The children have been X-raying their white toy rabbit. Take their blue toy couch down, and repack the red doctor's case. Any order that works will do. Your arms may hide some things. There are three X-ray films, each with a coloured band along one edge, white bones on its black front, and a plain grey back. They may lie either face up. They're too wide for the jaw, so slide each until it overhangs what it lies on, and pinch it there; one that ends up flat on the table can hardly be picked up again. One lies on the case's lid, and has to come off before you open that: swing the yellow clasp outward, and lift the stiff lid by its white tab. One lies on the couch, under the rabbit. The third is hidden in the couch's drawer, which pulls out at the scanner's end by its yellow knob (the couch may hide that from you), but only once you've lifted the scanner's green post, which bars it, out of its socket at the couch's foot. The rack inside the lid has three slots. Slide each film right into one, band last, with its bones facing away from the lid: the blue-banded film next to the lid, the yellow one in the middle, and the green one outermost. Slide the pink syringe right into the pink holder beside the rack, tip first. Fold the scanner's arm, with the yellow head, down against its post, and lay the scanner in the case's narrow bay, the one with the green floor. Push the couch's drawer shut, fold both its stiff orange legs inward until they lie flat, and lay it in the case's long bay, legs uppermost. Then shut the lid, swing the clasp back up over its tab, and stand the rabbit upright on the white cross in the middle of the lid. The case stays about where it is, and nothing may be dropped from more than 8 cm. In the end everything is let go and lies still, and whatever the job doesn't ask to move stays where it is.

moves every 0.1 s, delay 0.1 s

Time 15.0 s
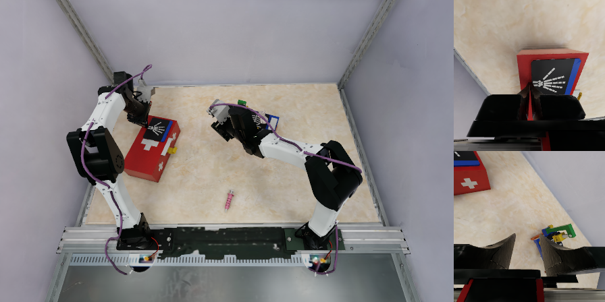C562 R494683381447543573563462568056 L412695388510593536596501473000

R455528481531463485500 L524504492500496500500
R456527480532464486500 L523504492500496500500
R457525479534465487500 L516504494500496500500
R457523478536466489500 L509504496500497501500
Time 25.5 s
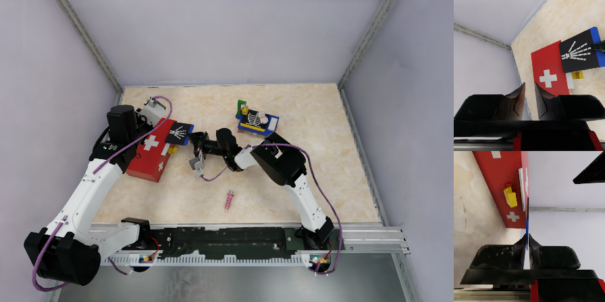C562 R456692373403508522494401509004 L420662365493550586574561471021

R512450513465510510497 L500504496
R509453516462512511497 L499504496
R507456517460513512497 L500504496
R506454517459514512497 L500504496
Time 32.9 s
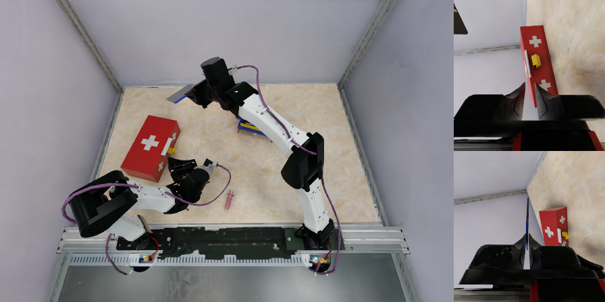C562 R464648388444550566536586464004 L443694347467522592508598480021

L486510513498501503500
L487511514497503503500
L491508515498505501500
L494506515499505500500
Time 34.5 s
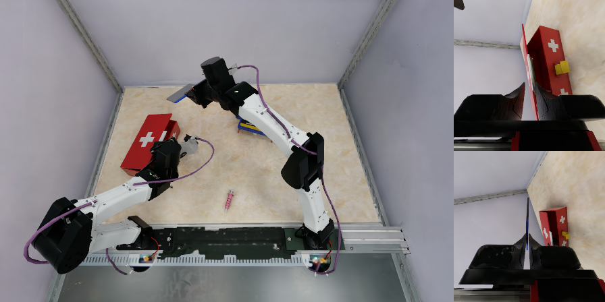C562 R464647388444550566536586464004 L431681358476537590541588474022

L478463504488506459500
L478465503488507458500
L477475504486508460500
L478483505485509461500
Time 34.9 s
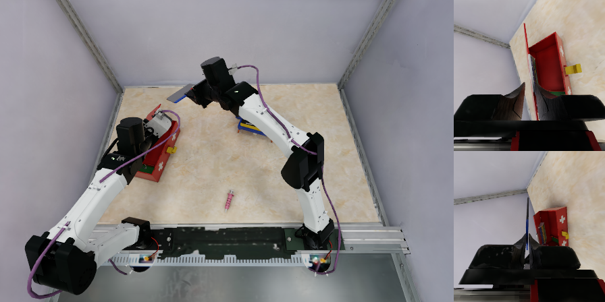C562 R464647388444550566536586464004 L420668361493551586572562469022

L478488506487510464500
L476489507489510466500
L473490508492510468500
L470490509494510470500
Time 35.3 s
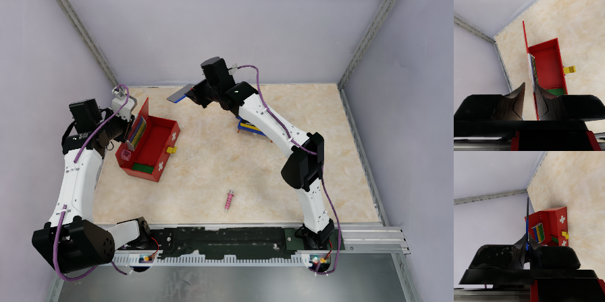C562 R464647388444550566536586464004 L408663364514560579589528463022

L467494509495509471500
L465497510497509472500
L479498506500508481500
L494497503502508489500
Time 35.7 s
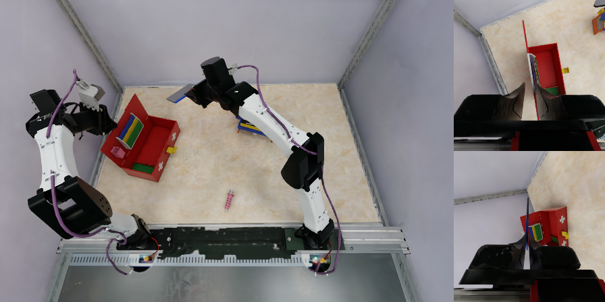C562 R464647388444550566536586464004 L394662368533559574592496462022

L505482499504508496500
L505467500504507498500
L505454500503506497500
L507450497502506496500
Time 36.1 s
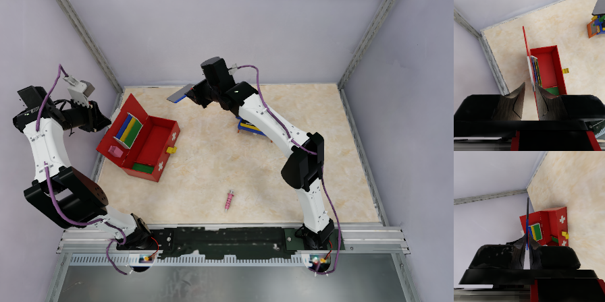C562 R464647388444550566536586464004 L390657370536557574591496460022

L531463489503511503500
L554478481505517511500
L570491480510521519500
L576489483518524526500
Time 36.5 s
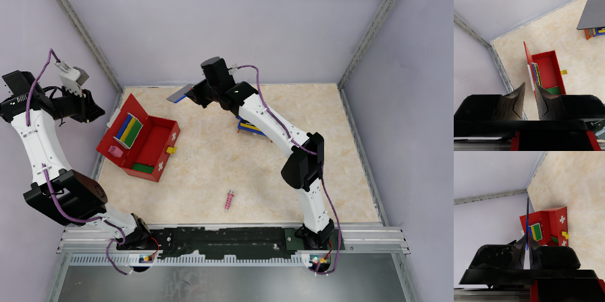C562 R464647388444550566536586464004 L395647369536557574589504454022

L570486489526523529500
L562486495530522530500
L561489500532520527500
L561489502534518525500
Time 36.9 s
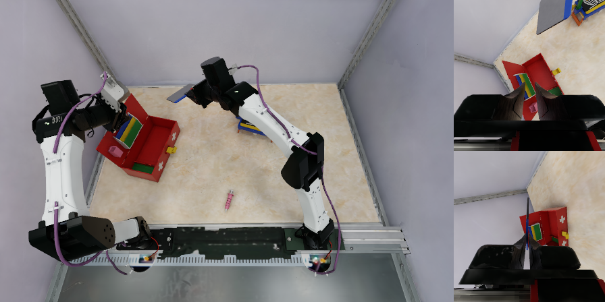C562 R464647388444550566536586464004 L419644363540553575570536438022

L562487502537516522500
L562483502540515519500
L560479504540513514500
L557478506540510510500
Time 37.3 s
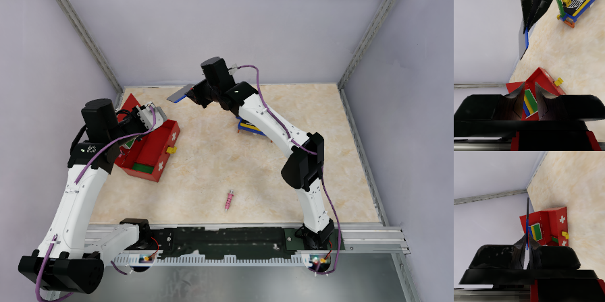C562 R464647388444550566536586464004 L441646360547539580546566441022

L546484517531507506500
L536493526523504504500
L522492527517501502500
L516495522513501501500
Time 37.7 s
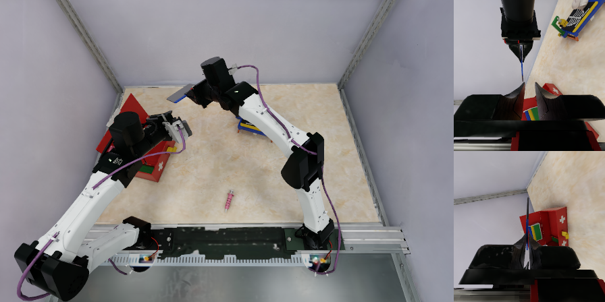C562 R464647388444550566536586464004 L456645364552523583535582455022

L513495509510502500500
L509492502508503499500
L507495499506503500500
L507499498504503500500
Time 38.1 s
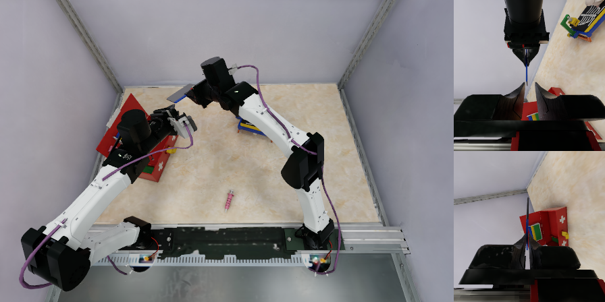C562 R464647388444550566536586464004 L457644369550517585536585462022

L505496499503502500500
L502492499504501499500
L503492499503502499500
L504492498503502499500
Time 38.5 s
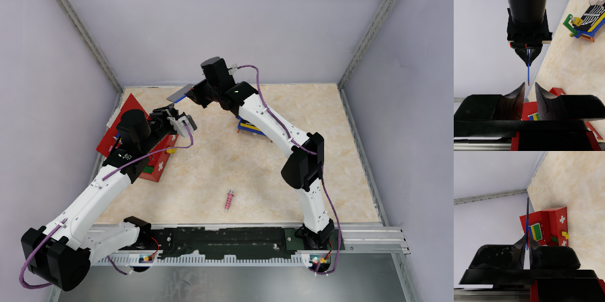C562 R464647388444550566536586464004 L457643369549516586536586463022

L505492498503503499500
L505492498503503499500
L505492498503503499500
L506492498503503499500
L506492498503503499500
L505492498503503499500
L505492498503503499500
L505492498503503499500
L506492498503503499500
L506492498503503499500
L505493498503503499500
L505493498503503499500
L505493498503503499500
L505493498503503499500
L505493498503503499500
L505492498503503499500
L504493498503503499500
L504494498503502500500
L503495498502502500500
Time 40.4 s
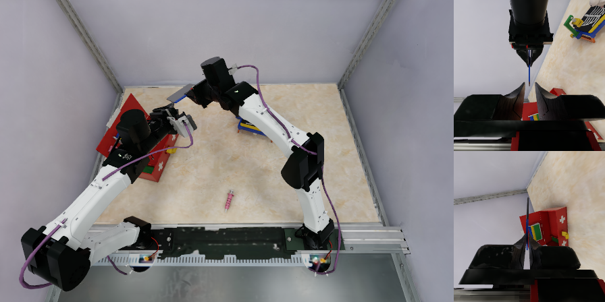C562 R464647388444550566536586464004 L457642369549515586537586464022

L503496498
L503496498
L503497498
L503496498
L503496498
L503496498
L503496498
L503496498
L502500503502502500538
L500504509502503501538
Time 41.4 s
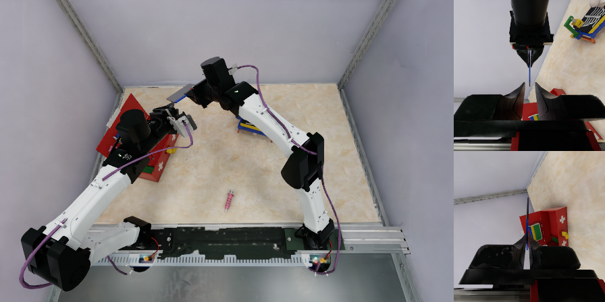C562 R464647388444550566536586464004 L457642369550514586536586464027

L500506513502503500528
L501511517
L501509520
L503504522501501500500
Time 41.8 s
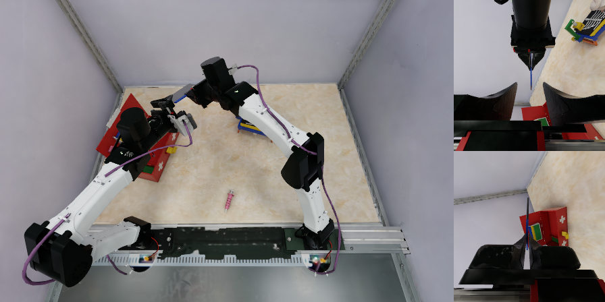C562 R464647388444550566536586464004 L459642372553512584536587465060

L503501523
L502497524
L500496518
L498496511
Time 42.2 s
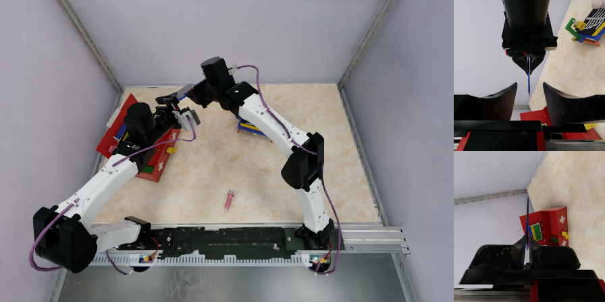C562 R464647388444550566536586464004 L461645378554513583535587464060

L498498504
L498501501500499500500
L498502501
L498503501
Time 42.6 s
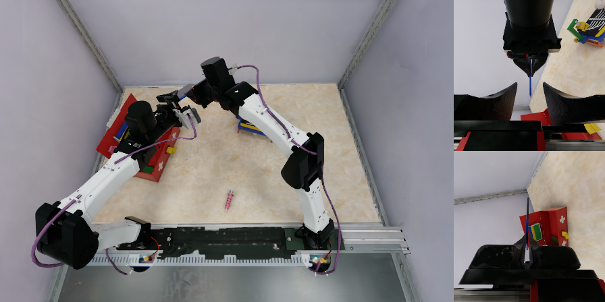C562 R464647388444550566536586464004 L461644379554512583535587465060

L497503501
L497503501
L497503501
L497503501
L497503501
L497503501
L497503501
L496503501
L496503501
L497503501
L498503501
L498503501499499500460
L498503501499499500460
L498503501499499500460
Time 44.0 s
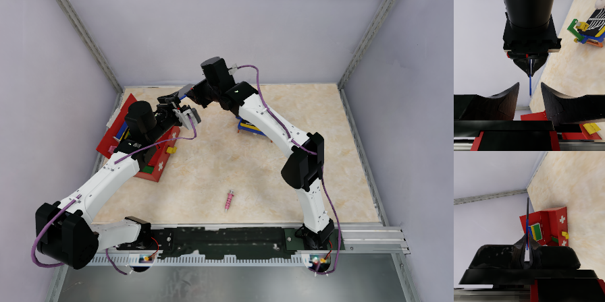C562 R464647388444550566536586464004 L461644379554512583535587465035

L498503501499499500478
L498503501499499500483
L498502501
L498502501
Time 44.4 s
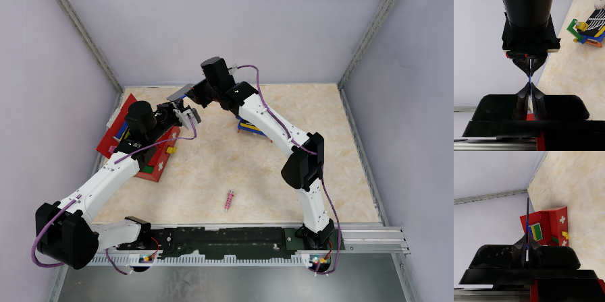C562 R464647388444550566535586464004 L461644379554512583535587465004

L498502501
L498502501
L498502501
L498502501
L498502501
L498502501
L498502500
L498502500
L499502500
L499502500
L499502500
L499502500
L499502500
L499502500
L499502500
R500503499500500499540 L498503500
R500505499500500499540 L498503500499498500497
R500505499500500499540 L498503500
R501505499499500499530 L499503500
R516496493500501499525 L501504499
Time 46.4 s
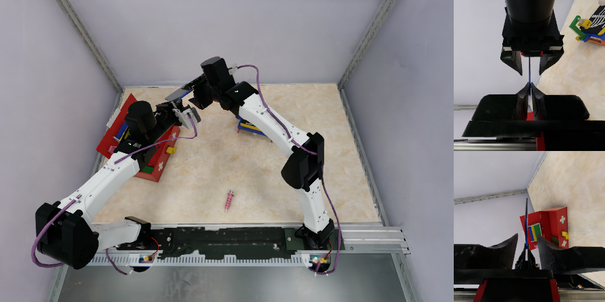C562 R464647388444550566535587465050 L460644379552512585536587466004

R532488487500501499514 L502503499
R545484479500499497500 L502503499
R551479478502497496500 L502503499
R554495488508489489500 L503503499
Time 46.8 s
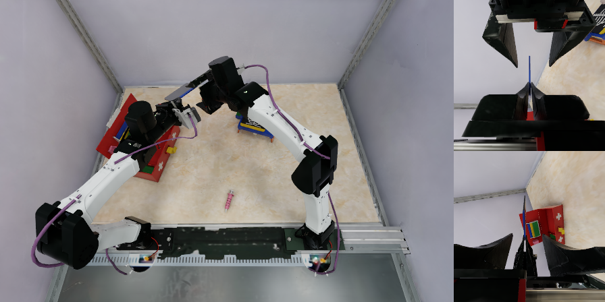C562 R473642383444550566536586465070 L460644379551512585536587466004

R552518496512480482500 L503503498
R550543503515473476500 L482493495490499496497
R548554507517469473500 L461484491480496491497
R546554504520466474500 L445483492471492486497
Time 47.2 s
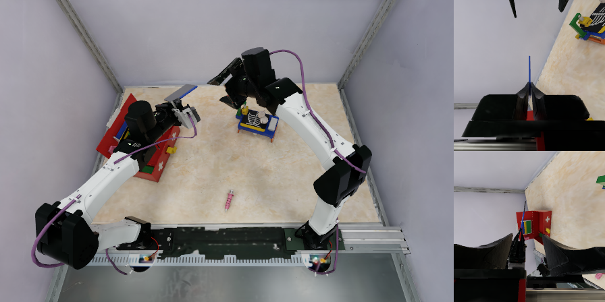C562 R492640382442550565551584482070 L457645380550516585537585463004

R545543501524464477500 L443483490467490482497
R546535499529463480500 L453494485464492479497
R547529500532462482500 L458509483460493477497
R547529501534463484500 L460517484459493474497
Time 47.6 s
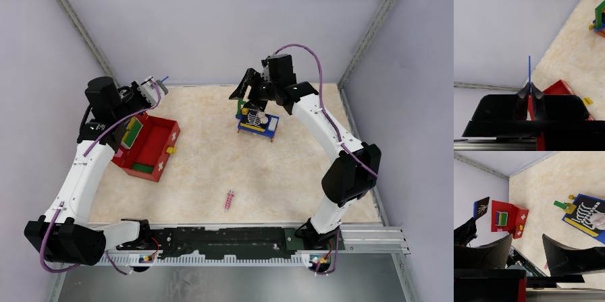C562 R510653384436553556570570513070 L435634380539528588556569454004

R546531503535463486500 L461517482460492472497
R546534502536465487500 L464511480464490469497
R546535502537466489500 L468505479467490468497
R545538502538467490500 L471502479470489466497
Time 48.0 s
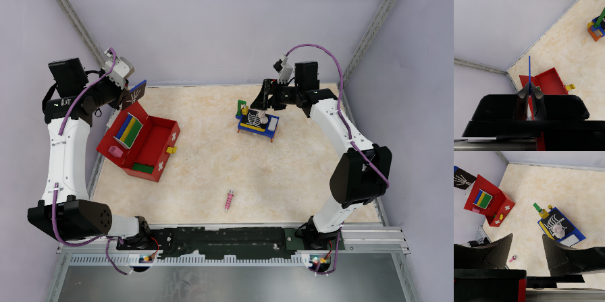C562 R528662385428547551569550552070 L416634380533546582577537448004

R544541503538468492500 L472500480471489465497
R538541504538471494500 L474505480475489466497
R532544504537474495500 L477507479477489467497
R513549505527480498500 L485521478482492473497
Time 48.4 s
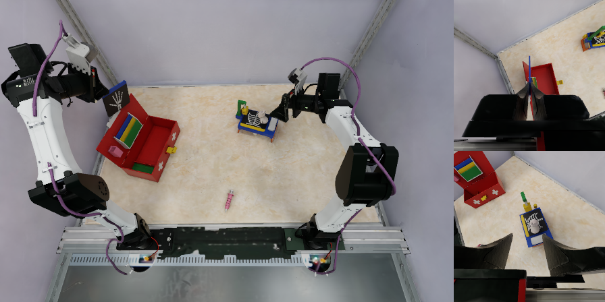C562 R545669387420537548557520580070 L400633378531554578591505460004

R497551505517485499500 L491527479486494479497
R488543505509489501500 L503523484491499485497
R486535503504492502500 L510513488495502488497
R487527500501493502500 L512494495501503495497
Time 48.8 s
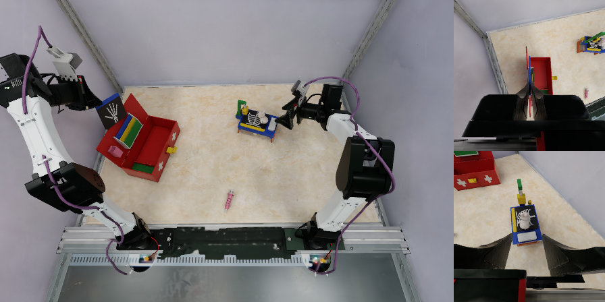C562 R549679390417531546549501587070 L393641374532561573595486471004

R488524496498494503500 L511487498504503498497
R490524494496495503500 L510487498504503499497
R491525493494496503500 L510487498504503499497
R489521493494496503500 L509487498504503499497
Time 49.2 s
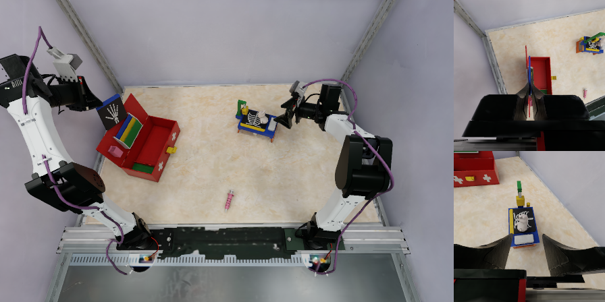C562 R548679391416529546547495588070 L393641374532561573595485471004

R488516493494497502500 L509487498504503499497
R488516493494497502500 L509487497504503499497
R489517493494497502500 L509487498504503499497
R492517494494498502500 L509487498504503499497
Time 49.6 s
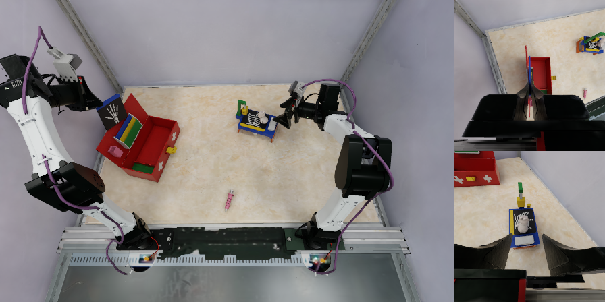C562 R547679391416528546546495589070 L393641374532561573595485471004

R493517494494498502500 L509487498504503499497
R493517494494498502500 L509487498504503499497
R493517494494498502500 L509487498504503499497
R493517494494498502500 L509487498504503499497
R493517494494498502500 L508488497504502498497
R494517494494498502500 L507491497503502498497
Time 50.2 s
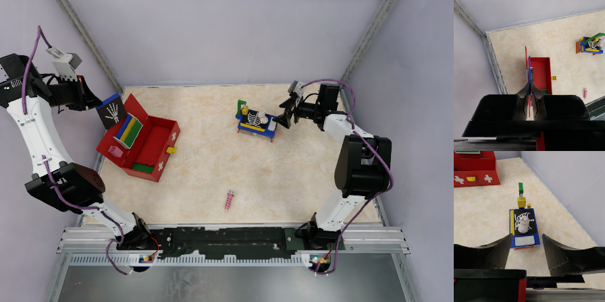C562 R546679391415528545546495589070 L393640374532560574594485471004

R495516495494499502500 L505494498
R497513497495499502500 L503499500
R498510498496499502500 L502502501
R498508498497499502500 L502502501
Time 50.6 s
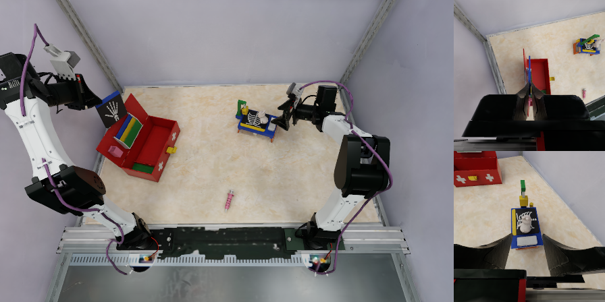C562 R545681390415529544545497589070 L394637373533558575594486469004

R498508498497499502500 L501502501
R498508498497499502500 L501502501
R498508498497499501500 L501502501
R498508498497499501500 L501502501
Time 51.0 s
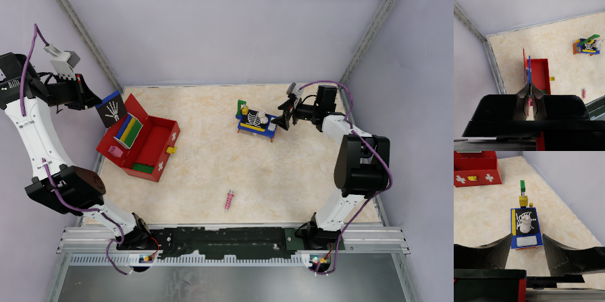C562 R545681390415529544545497589070 L394637373533558575594486469004

R499508497497499501500 L501502501
R499506497497499501500 L501502501
R499506497497499501500 L501503501
R498506497497499501500 L500503501
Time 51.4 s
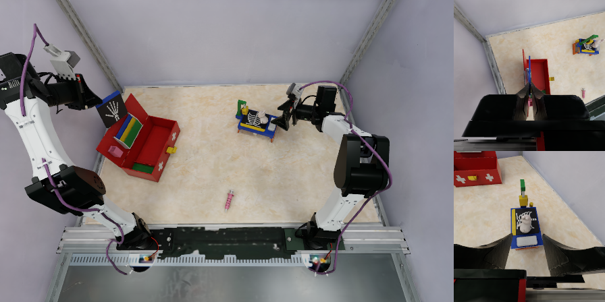C562 R545681390415529544545497589070 L395637373534557575594485469004

R499506497497499501500 L500503501
R498506497497499501500 L500503501
R499506498497499501500 L499503501
R499506498497499501500 L499503501
R499506497497499501500 L499503501
R499505497 L499503501
R499505497 L499503501
R499505497 L499503501
R492515500497500501500 L501499502503500500497
R486526503496500501500 L503496503506500500497
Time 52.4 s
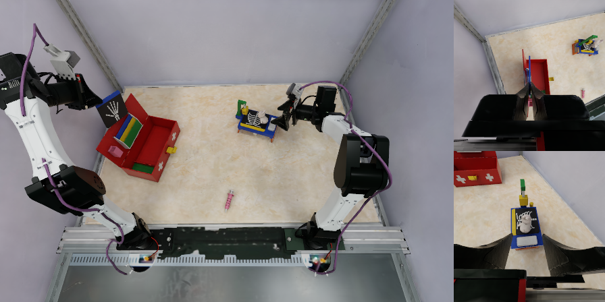C562 R545682390415529544545498589070 L395637373534557575594485469004

R481531505496500501500 L503496503506500500497
R479532508496501500500 L503497500505500500497
R482525512498502499500 L501498500503500501497
R484518515500504499500 L499502500
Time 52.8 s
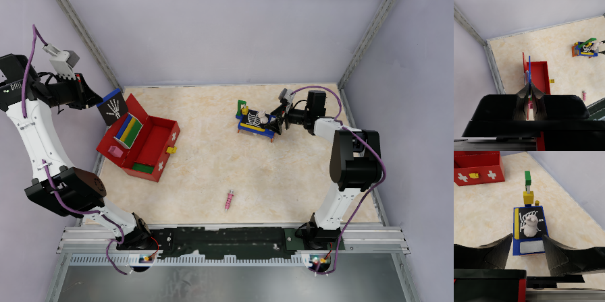C562 R538690390413529540542502591070 L395636374534554577594486468004

R485509521503504499500 L499504500
R484503526505504499500 L499505500
R490500523505504499500 L500505499
R497495521505504499500 L500505499
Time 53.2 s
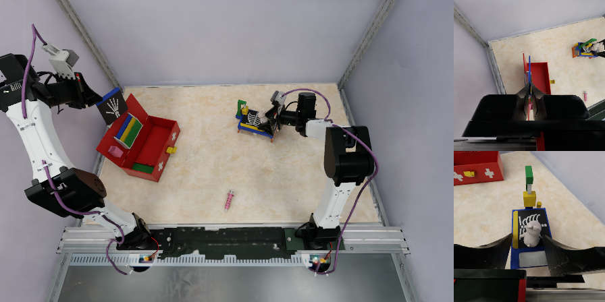C562 R532694392413529539542502591070 L395636375534553578594487468004

R502494512503504499500 L501505499
R503496506502502499500 L501505499
R503497505 L500505499
R503497505 L500505499
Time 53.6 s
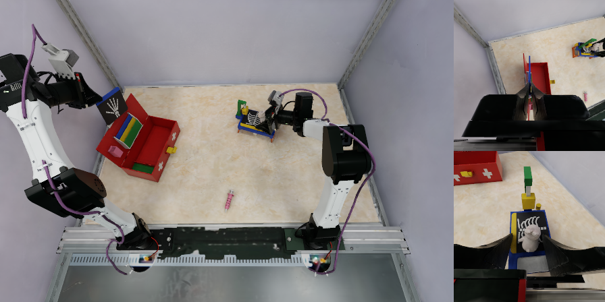C562 R531695394413529540542501591070 L395636375534553578594487468004

R503497505 L500505499
R503497505 L500505499
R503497505 L500505499
R503497505 L500505499
R503497504 L500505499
R502497504 L500505499
R502496503 L501505499
R502496503 L501502499
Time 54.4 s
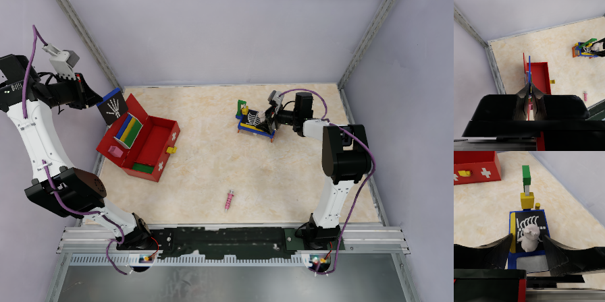C562 R531695394414530541543501590070 L395637375534553577594486468004

R501496503
R501496503 L500497498
R501496503 L500497498
R501496502 L500497498
R501496502 L501497498
R501497502 L501497498
R501497502 L501497498
R501497502 L500497498
R501497502 L500497498
R501497502 L500497498
R501498501 L501498499
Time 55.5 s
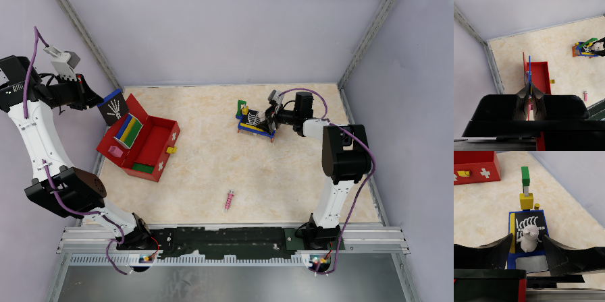C562 R531695394414529541543501590070 L395638375534553577594486468004

L501498499
L501498499
L500498499
L500498499
L500498498
L500498498
L500498499
L501498499
L501498499
L500498499
L500498499
L500498499
L500499499
L500498499
L500499499
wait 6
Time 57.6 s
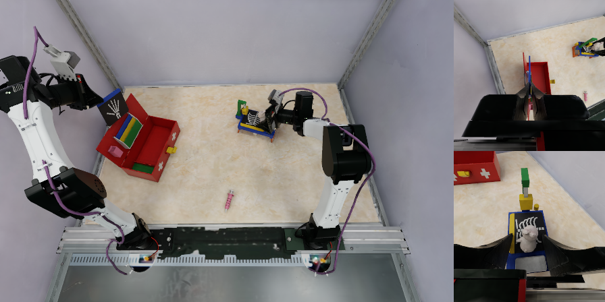C562 R531694395414529541543500590070 L395637375534553577594486468004

hold
hold
hold
R500499500500501501460 L494500498499498500497
R500499499499501501460 L488500496499496500497
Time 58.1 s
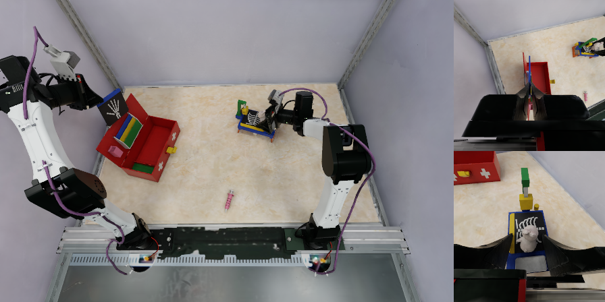C562 R531694395414529541543500590064 L395637375534553578594487468004

R500499499499501501460 L485500495499495500497
R500499499500501501468 L482500494499494500497
R500499499500501501472 L481500494499494500497
R500499499500501501474 L483500494499495500497
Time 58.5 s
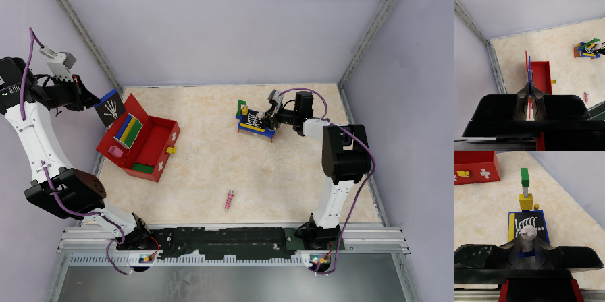C562 R531694395414529541543500590027 L392637374532553579595486471004

R500499499500501501474 L487500496499496500497
R500499499500501501474 L489500497499497501497
R500481501 L490501497499497502497
R500462503502500501490 L490501498500497502497
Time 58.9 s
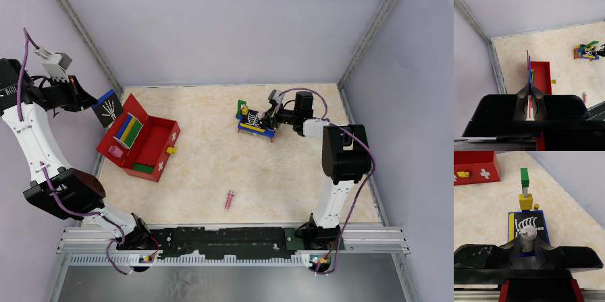C562 R531694395414529542544501590027 L391637373531553579595485473004

R509452507502504500490 L490506498499497502497
R519447513502508499490 L490511499499497502497
R538472520499518497490 L491514499500497502497
R557501525495528496490 L492514500500497502497
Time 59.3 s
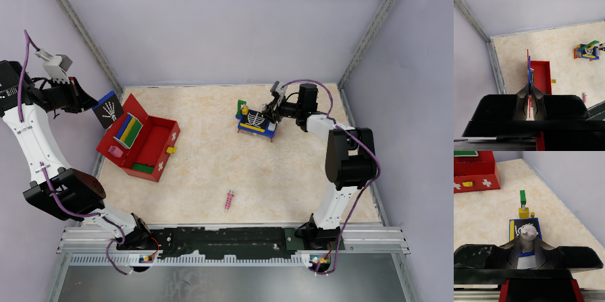C562 R533682397415527546547497588027 L391639373531553579595484473004

R569529531491535496490 L492511500501497503497
R573544534489538496490 L492508501501497503497
R572541537493539497490 L493509501501498503497
R573538540495540498490 L493510502501498502497
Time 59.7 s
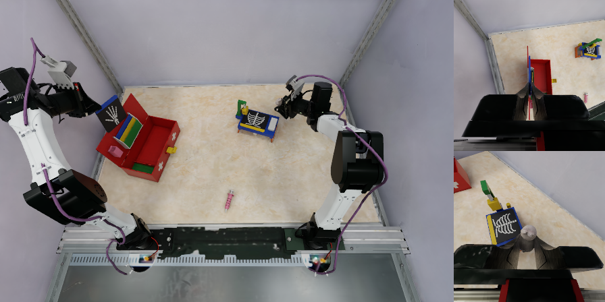C562 R552684405435534568572498570027 L391643372531553579595483474004

R575529543499541499490 L496512503
R577519547503542500490 L499512504500499502497
R579515547506542501490 L499508504
R579511548508542502490 L497503504
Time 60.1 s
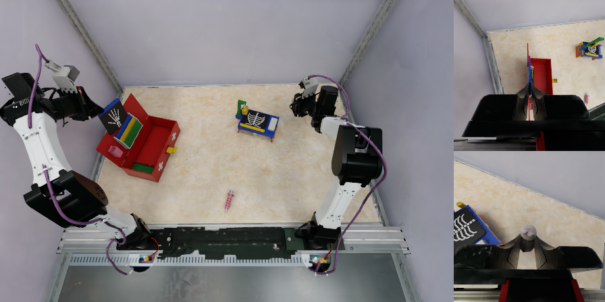C562 R572693415465538586592499538027 L392647372531553579595482474004

R579510546510542503490 L495500510501499503497
R579510543511542503490 L494499516501499503497
R566517535510535503490 L495499519501499503497
R554523528509529502490 L496499521501499503497
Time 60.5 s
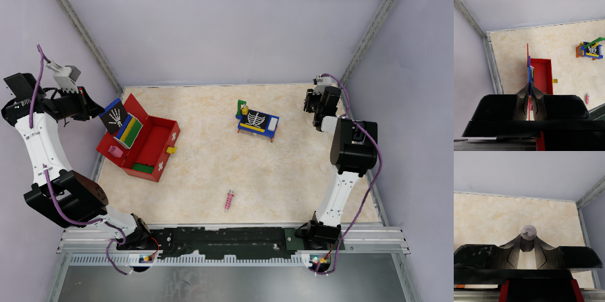C562 R592699426499534594600499502027 L392647372531553579595483474004

R535527519507519501490 L495499519
R522527513506512500490 L494500516
R514520510506507499490 L495502509504500501497
R510513510506504499490 L496505502507499500497
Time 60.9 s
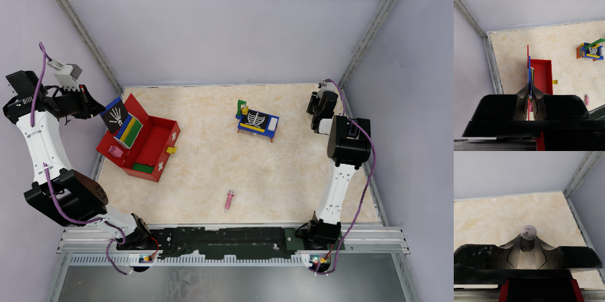C562 R601709429515532594599501484027 L392647373530554579595482475004

R508506509506503499490 L496508500509499499497
R508504508505502499490 L497508499511500498497
R502505504503501499490 L497502500512500498497
R496508501501499499490 L497505499511500498497
